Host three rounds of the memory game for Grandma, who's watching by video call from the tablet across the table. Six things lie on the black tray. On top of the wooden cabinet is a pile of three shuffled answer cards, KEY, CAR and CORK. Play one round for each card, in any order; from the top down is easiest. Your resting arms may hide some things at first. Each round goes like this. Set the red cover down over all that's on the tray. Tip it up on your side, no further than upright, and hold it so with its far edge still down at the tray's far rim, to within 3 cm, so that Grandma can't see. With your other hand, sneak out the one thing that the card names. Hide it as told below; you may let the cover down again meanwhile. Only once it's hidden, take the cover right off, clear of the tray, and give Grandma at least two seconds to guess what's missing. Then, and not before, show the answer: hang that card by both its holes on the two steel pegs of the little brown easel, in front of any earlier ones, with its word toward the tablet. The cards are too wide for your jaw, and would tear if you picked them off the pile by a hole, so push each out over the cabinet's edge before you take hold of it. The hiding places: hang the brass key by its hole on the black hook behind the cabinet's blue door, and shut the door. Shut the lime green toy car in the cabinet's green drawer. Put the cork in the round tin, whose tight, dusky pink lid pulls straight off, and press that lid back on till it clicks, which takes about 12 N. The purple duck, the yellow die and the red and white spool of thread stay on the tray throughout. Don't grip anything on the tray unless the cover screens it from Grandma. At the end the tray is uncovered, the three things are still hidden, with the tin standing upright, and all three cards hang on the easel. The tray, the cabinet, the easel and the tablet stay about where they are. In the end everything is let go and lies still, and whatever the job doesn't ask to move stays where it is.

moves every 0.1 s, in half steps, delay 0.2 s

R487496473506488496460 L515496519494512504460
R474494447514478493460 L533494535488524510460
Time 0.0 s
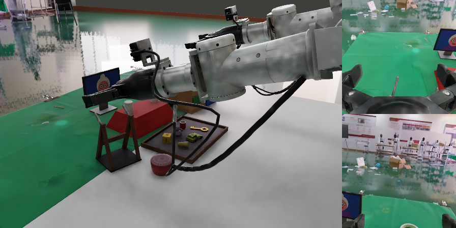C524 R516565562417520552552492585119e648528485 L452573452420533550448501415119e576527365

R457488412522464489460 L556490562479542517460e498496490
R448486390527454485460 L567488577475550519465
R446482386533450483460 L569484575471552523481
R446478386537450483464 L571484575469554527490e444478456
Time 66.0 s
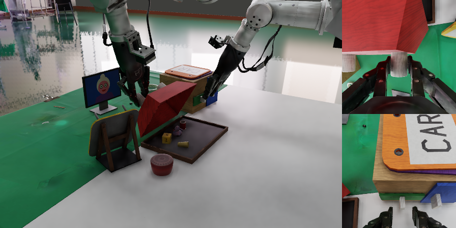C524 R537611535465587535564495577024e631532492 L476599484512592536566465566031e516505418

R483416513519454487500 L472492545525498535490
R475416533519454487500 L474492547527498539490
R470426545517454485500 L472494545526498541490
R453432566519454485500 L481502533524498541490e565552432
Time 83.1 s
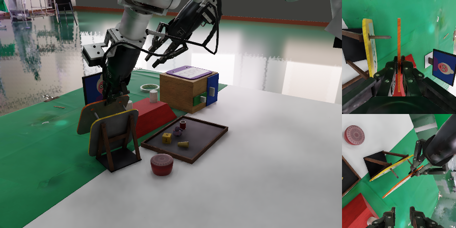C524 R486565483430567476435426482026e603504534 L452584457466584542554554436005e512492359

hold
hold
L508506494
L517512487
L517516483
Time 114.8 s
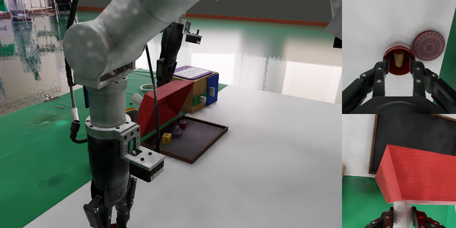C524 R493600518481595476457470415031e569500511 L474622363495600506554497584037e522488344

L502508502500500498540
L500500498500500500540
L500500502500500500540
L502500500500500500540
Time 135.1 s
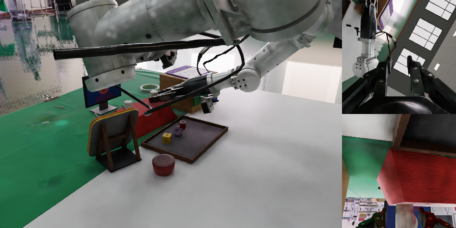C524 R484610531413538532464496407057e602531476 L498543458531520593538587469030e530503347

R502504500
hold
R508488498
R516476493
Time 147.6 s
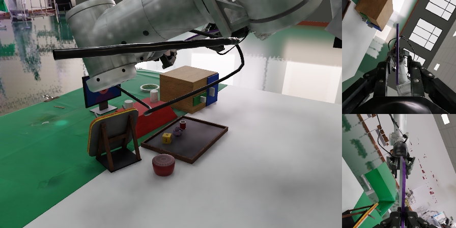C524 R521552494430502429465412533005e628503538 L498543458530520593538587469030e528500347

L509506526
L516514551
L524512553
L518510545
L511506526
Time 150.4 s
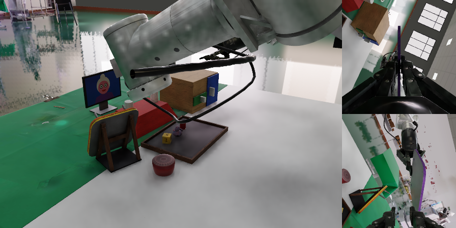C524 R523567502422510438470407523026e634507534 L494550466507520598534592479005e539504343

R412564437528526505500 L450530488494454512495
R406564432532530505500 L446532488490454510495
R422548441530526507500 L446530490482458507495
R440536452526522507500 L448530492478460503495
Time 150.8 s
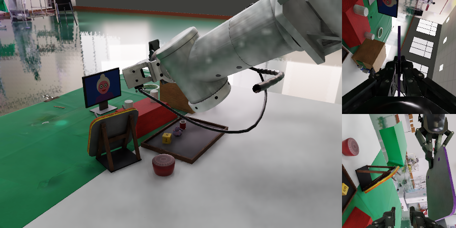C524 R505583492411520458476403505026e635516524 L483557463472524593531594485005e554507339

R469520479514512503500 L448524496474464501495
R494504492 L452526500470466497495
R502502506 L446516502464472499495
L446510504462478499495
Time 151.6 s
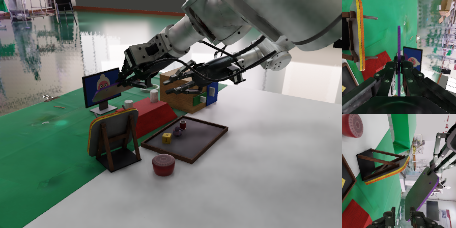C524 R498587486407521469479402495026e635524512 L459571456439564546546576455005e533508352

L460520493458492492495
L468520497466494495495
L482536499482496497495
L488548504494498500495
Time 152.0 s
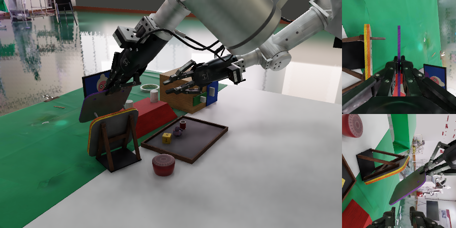C524 R498587486407521469479402496026e635524512 L453577455442579521554556437005e522513370

L496536496
L502516496
hold
hold
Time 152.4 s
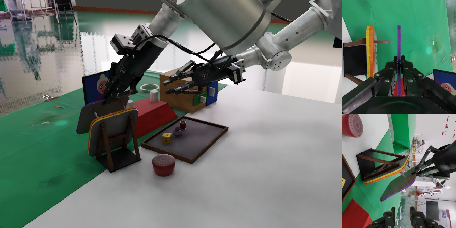C524 R498587486407521469479402496026e635524512 L451583456442579518554555436005e521514376

L508506490
L517510483
L519514481
L513512484
L506510488498500498495
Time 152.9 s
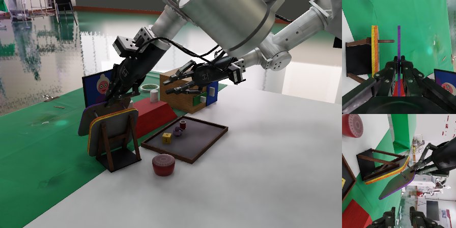C524 R498587486407521469479402496026e635524512 L453584454442579518555555437005e522514374

L504508488496500496495
L509510484490500492495
L513514482484500487495
L504506492490500492495
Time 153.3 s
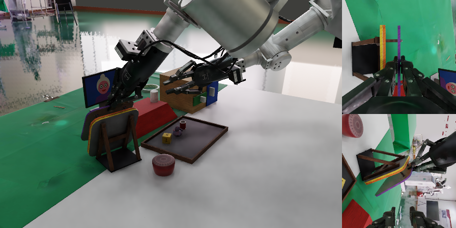C524 R498587486407521469479402496026e635524512 L456587451445582516556550434005e522514374

hold
hold
hold
hold
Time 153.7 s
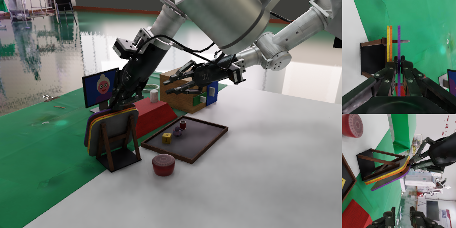C524 R498587486407521469479402496026e635524512 L456588450448585512558545432005e520514376

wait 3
L500500500500500500514
L500500500500500500510
L508478496500500502508
L518458491
L533438483
L543428478
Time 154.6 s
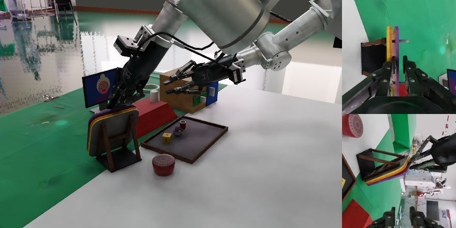C524 R498587486407521469479402496026e635524512 L458584449447584512558545432014e520513375

L543434478
L539448477e483472479
L523472487e484478487
L506490496
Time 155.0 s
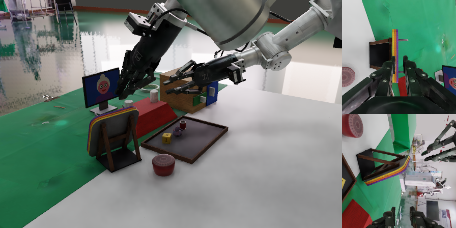C524 R498587486407521469479402496026e635524512 L466571444448584512559546433015e519510372

hold
hold
hold
hold
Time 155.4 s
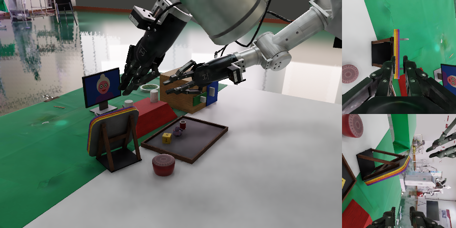C524 R498587486407521469479402496026e635524512 L467570444447584512558546432015e517508370

hold
hold
hold
hold
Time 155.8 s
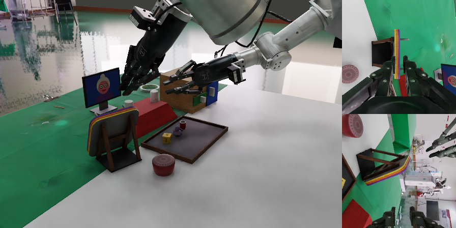C524 R498587486407521469479402496026e635524512 L467570443447584512558546432015e517508370

hold
hold
hold
hold
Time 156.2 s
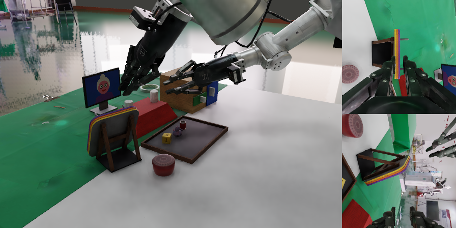C524 R498587486407521469479402496026e635524512 L467570443447584512558546432015e517508370

hold
hold
hold
hold
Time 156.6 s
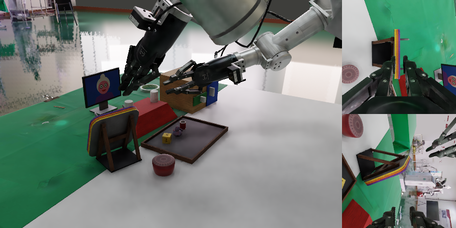C524 R498587486407521469479402496026e635524512 L467570443447584512558546432015e517508370

done
